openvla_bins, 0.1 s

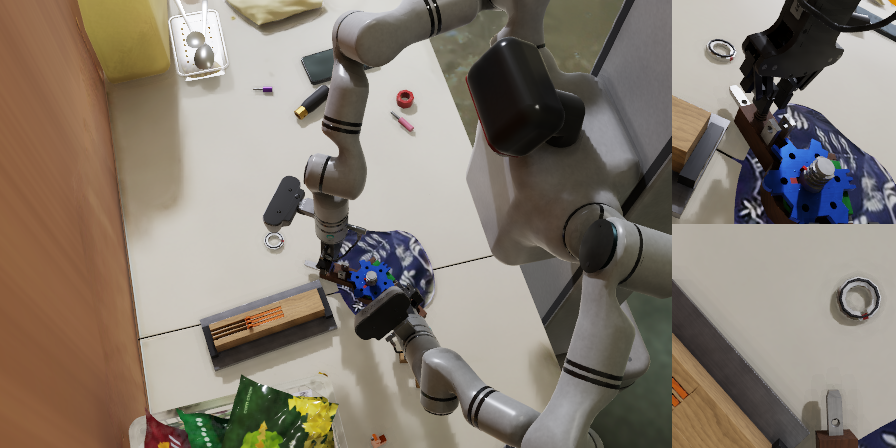R -8 71 1446, 0 45 89, 37 -83 42, 17. L 106 134 1407, -14 -31 94, 77 -63 -9, 37. Camera 1385, 0 -45 -89

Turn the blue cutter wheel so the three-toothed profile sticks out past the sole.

129 127 125 128 130 132 67 135 129 125 123 129 129 154
